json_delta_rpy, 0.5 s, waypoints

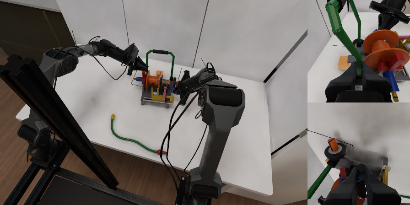R 417 -142 85, 26 47 -85, -93 -11 -34, 15. L 487 39 125, 12 -87 -48, -99 -13 -2, 10. Camera -159 -195 799, 55 16 -82, 29 -96 0

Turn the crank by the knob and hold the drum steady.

{"right": {"position": {"x": 1.6, "y": -1.7, "z": 49.0}, "rotation": {"roll": -0.1, "pitch": 0.3, "yaw": 1.1}, "grip": 0.00}, "left": {"position": {"x": -0.4, "y": -0.2, "z": -3.0}, "rotation": {"roll": -0.1, "pitch": 1.0, "yaw": 0.7}, "grip": 0.00}}
